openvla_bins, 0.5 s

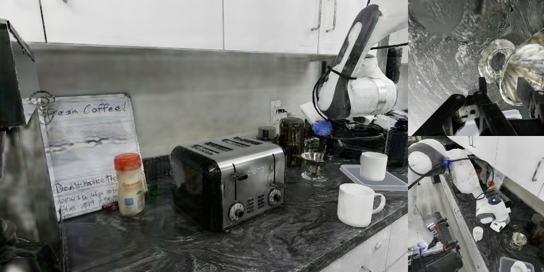R 418 61 865, 1 80 61, -6 -60 79, 42. Camera 375, -3 -98 -21

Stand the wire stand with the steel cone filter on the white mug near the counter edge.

144 127 136 127 91 119 124
